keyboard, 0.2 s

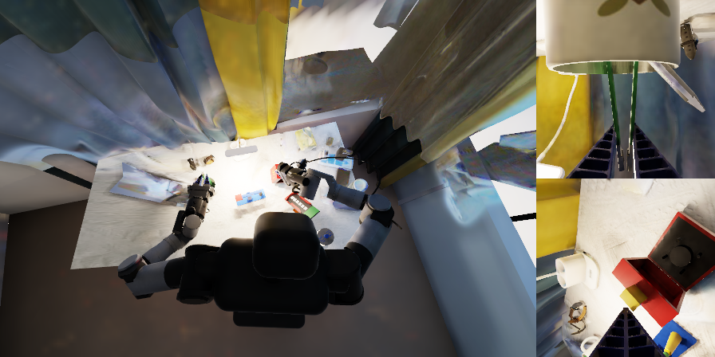R 56 1176 410, -41 76 50, 47 65 -59, 0. L -298 1153 379, 5 37 93, -100 -1 6, 18. Camera 1297, 1 95 30, 100 -1 0

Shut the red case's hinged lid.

R> d20 r1 w1 L> d1 f1 x18
